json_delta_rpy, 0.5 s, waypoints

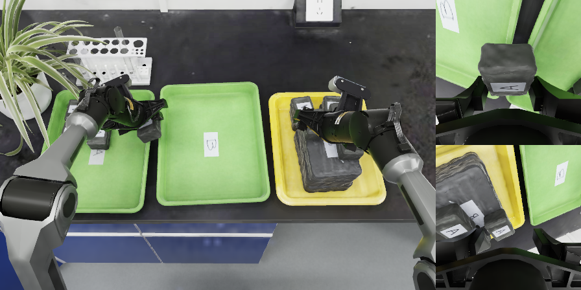R 403 -204 192, 50 17 -85, 20 93 30, 81. L 475 201 98, 37 -22 -90, -23 92 -32, 53. Camera -25 6 896, 48 1 -88, 2 -100 -1

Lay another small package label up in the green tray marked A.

{"right": {"position": {"x": 7.9, "y": -31.3, "z": -0.1}, "rotation": {"roll": -15.5, "pitch": -4.0, "yaw": 10.6}, "grip": 0.95}, "left": {"position": {"x": 64.0, "y": 54.6, "z": -3.0}, "rotation": {"roll": 16.5, "pitch": -10.3, "yaw": -9.2}, "grip": 0.14}}
